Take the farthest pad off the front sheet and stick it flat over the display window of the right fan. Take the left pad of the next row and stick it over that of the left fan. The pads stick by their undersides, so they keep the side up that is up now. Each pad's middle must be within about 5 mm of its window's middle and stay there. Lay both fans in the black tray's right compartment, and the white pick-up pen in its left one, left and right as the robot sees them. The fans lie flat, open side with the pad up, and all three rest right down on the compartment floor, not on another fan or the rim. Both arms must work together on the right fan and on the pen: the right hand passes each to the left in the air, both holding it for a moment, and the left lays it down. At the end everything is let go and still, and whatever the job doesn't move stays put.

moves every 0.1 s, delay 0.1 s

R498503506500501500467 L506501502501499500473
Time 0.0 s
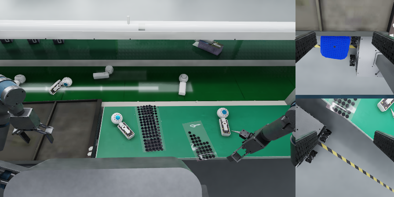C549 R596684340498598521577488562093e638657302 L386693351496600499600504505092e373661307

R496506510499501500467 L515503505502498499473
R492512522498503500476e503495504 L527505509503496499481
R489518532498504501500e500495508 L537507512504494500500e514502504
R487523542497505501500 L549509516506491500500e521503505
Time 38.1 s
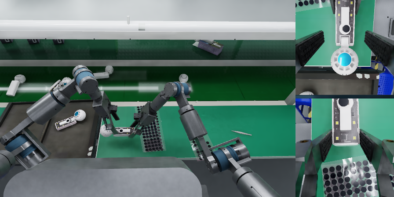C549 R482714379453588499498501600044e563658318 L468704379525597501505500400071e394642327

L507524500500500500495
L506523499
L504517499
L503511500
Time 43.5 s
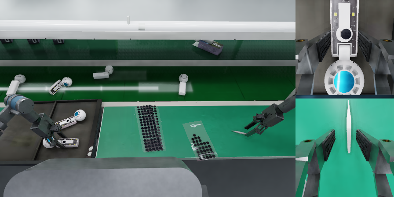C549 R644727392474596508525499597039e636644315 L394731371525597501504500400044e350654297

R505512502499500499487 L500498500
R506514503499499500491 L500499500500501500523
R506515503 L500499501500501500523
R504510503 L500499500499500500518
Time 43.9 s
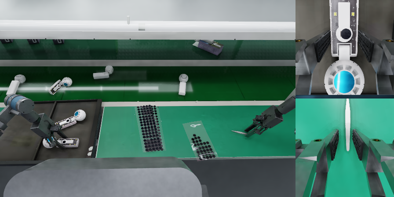C549 R646732393474596506524500597026e635642318 L394732371525597501504500400062e350654297

R501507501
R500503501500500500480 L501495500
R500501501500500500480 L502490500
R500500501500500500489 L502480500
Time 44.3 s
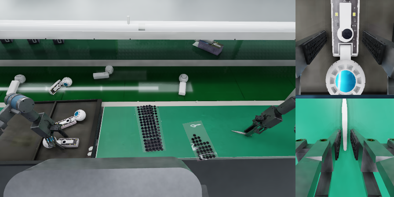C549 R647733394475596507524499597007e634639319 L395730371525597501504500400064e350653298

L503471501
L503464501
L503461500
L503466501
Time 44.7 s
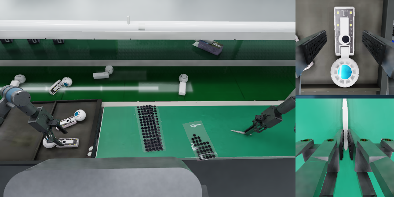C549 R647733394475596507524500597007e634639320 L397716371525597500503499400064e349649301

L503472501
L502481500
L501487500
L500494500
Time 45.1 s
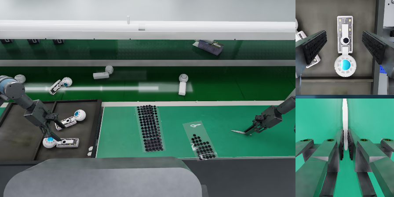C549 R647733394475597507524500597007e634639320 L398708371525597500503499400064e349646303

hold
hold
hold
R500494500
R500487500
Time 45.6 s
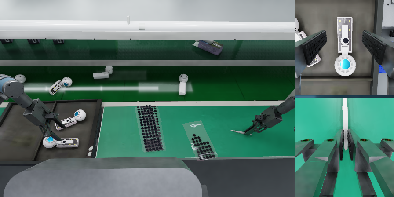C549 R647733394475597506524500597007e635639319 L398707371525597500503500400064e349646304

R500473500
R500461499
R483458498501499500500
R467459498501498500500
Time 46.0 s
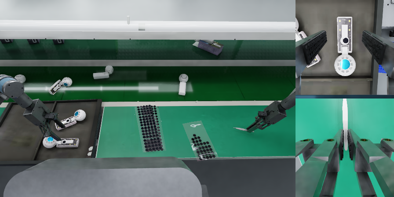C549 R645718394475597507524499597007e635641318 L398707371525597500503500400064e349646304

R450479495500496500500
R441495496500496500500
R436502495499496500500
R436501496500496500500e472524500
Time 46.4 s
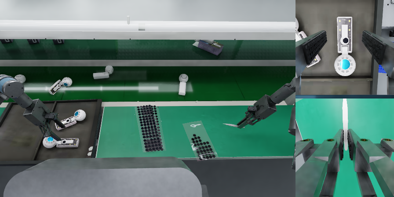C549 R621712391475597506520499598007e629650315 L398707371525597500503500400064e349646304

R436501496500496500500e470522501 L507500501500500500471
R436502495500496500500 L514500501500500499471
R437501496500496500500 L527499502501500498481
R437501496500496500500 L538499502
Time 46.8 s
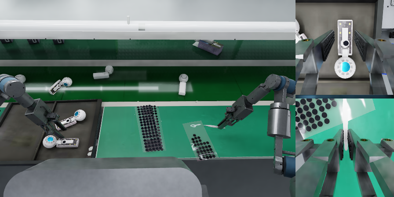C549 R598712390474597505515499599007e619657316 L401707372526597500504499400035e351646305

R436501496500496500500 L545499502500501497500
R436501496500496500500 L547499503500501497500
R436500496500496500500 L548499503500500497500
R436500496500496501500 L549499503500500497500
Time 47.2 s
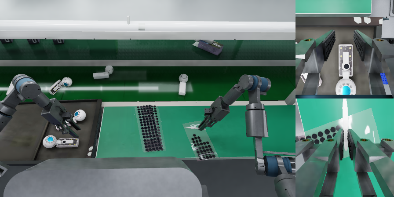C549 R568713387474597503510499600007e604661317 L422707373530595501504499400034e360649310

R436500496500496501500 L548499503500500497500
R437500496500496500500 L548499503501500497500
R437500496501496500500 L548499503501501497500
R436500496501497500500 L548499502500501497500
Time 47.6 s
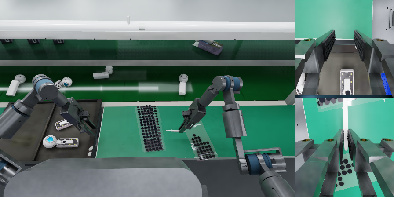C549 R542714383474596501504500600007e589662319 L442707375534594501504500400034e372651315

R436500496500497500500 L548498502500500497500
R436500497500496500500 L548499503500500497500
R440499497500496500500 L548499503500500497500e535503507
R443499497501496500500 L549498503501500497500e535502506
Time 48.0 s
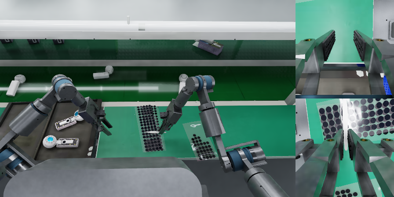C549 R518714381474596500500500600007e575660320 L460706377537593501504500400034e382651319

R453499497 L544499502
R463499498500498500500 L537499502500501498500
R475499499 L526499502
R484499499 L517499501
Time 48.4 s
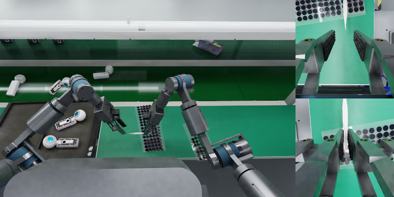C549 R500714379473596499497500600007e564655320 L476706379540591502504500400034e393651322

R492500500 L508500500
R498500500 L502499500
hold
hold
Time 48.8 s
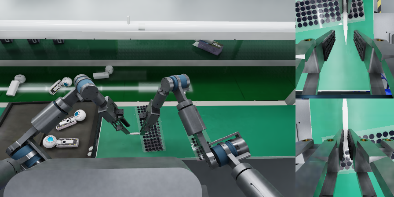C549 R497714379473596499497500600007e562654320 L480706379541591501503500400034e396651322

L504506500500499499491
L507512500500499499491
L511519498500499499494
L514522498500498500500
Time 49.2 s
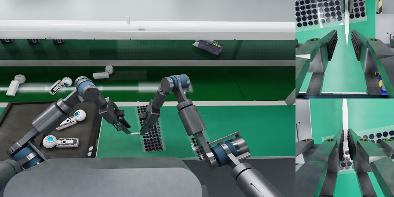C549 R497714379473596499497500600007e562654320 L481709379542591502505500400026e397652321

L511519498
L508513499500499499500
L504506499500499499474
L501502499500500500474
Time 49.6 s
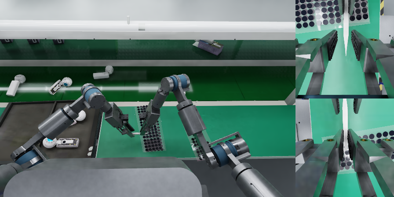C549 R497714379473596499497500600007e562654320 L485716379542591503507500400020e399654320

L500501500500500500486e497495504
L500500501500500500493e496495504
L500500501500500500493
L500500500500500500493
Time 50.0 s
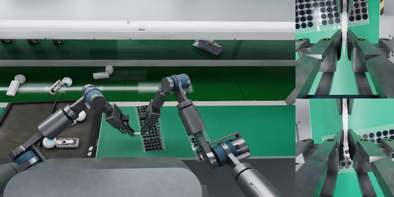C549 R498714379474597499497500600007e562654320 L486716379542591503507500400008e398654320

hold
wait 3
R500500500500500500526
R500500500500500500526
R500500500500500500519
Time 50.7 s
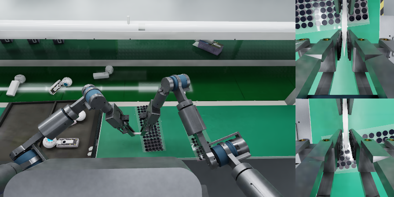C549 R498714379474597499497500600029e562654320 L486716379542591503507500400008e398654320

hold
R503495500
R507490500
R516480499 L494499500
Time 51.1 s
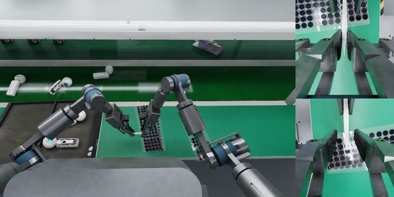C549 R498713379474597499497500600031e563654321 L486716379542591503507500400008e398654320

R524473499 L487497500
R539477496 L472495500
R551482491 L460494500
R557487489 L447492500
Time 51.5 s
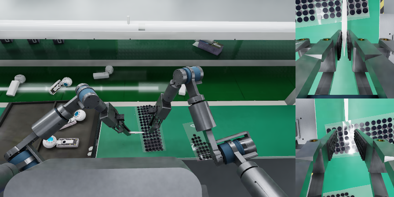C549 R511703379474597500497499600031e570654323 L478714379542591504507501400008e392654319

R558490487 L439490500
R555491488 L436490500
R551491489 L436491501
R541493491 L436492501500498500493
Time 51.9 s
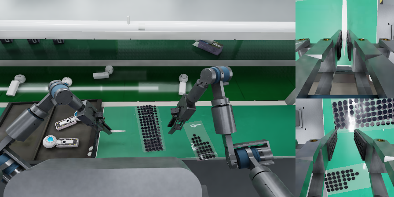C549 R534698375474597500497499600031e584659322 L453710378542591503507500400008e375654314

R533494493 L436492501500496500493
R522496495 L436494502500495501493
R514498497 L435496504500494501493
R507499499 L435497504499492500493
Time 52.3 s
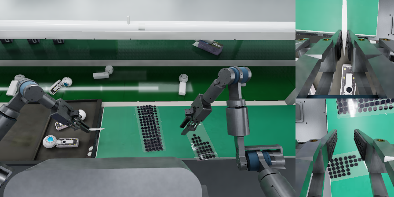C549 R547696372474597500497499600031e592660321 L423707378541591506514501401008e357652306

L436498504499491500493
L436500505500490500493
L435501506500489500493
L436501505500489501493
